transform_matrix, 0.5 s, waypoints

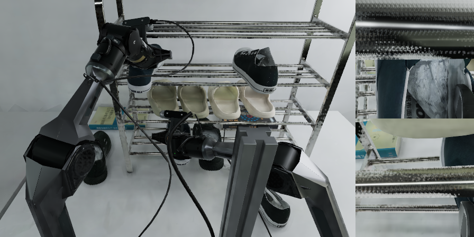R 445 95 149, 86 13 -50, 6 -99 -14, 4. L 441 146 417, 81 -20 -55, -13 -98 16, 4. Camera -242 69 678, 83 0 -56, 1 -100 0
right matrix: 0.513 0.064 0.856 0.445 -0.092 -0.987 0.129 0.095 0.853 -0.145 -0.501 0.149; gripper: 0.004
left matrix: 0.567 -0.130 0.813 0.441 0.058 -0.979 -0.198 0.146 0.821 0.160 -0.547 0.417; gripper: 0.004

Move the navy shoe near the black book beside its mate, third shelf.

right matrix: 0.509 0.064 0.858 0.449 -0.064 -0.992 0.112 0.094 0.858 -0.112 -0.501 0.139; gripper: 0.000
left matrix: 0.567 -0.129 0.813 0.441 0.059 -0.979 -0.196 0.146 0.821 0.159 -0.548 0.417; gripper: 0.000
